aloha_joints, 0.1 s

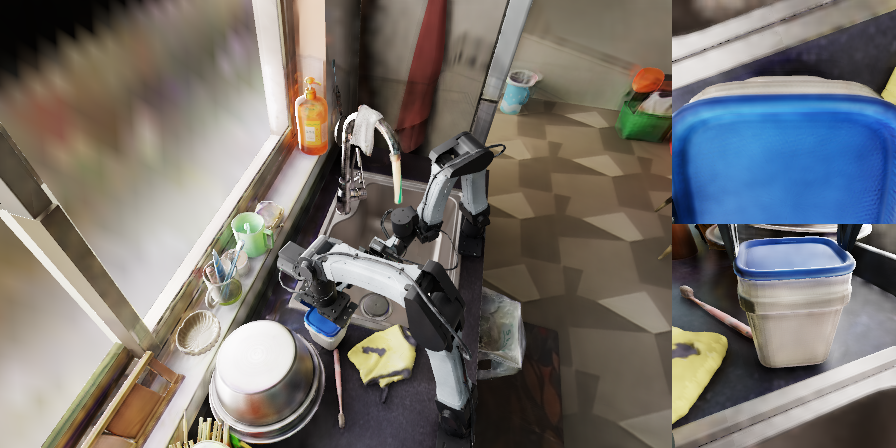R joints 40 109 26 71 -27 -5, 267 26 84, 37 91 -20, 92 -38 -1, 98. L joints -18 111 95 -75 6 90, 340 170 116, -5 -9 -99, -95 31 1, 93. Camera 184 642 982, 19 -65 -74, -96 -28 0
[-0.314, 1.943, 1.663, -1.306, 0.106, 1.571, 0.95, 0.707, 1.910, 0.456, 1.236, -0.465, -0.088, 1.00]

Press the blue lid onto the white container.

[-0.313, 1.938, 1.632, -1.274, 0.107, 1.571, 1.00, 0.707, 1.910, 0.456, 1.236, -0.465, -0.088, 1.00]
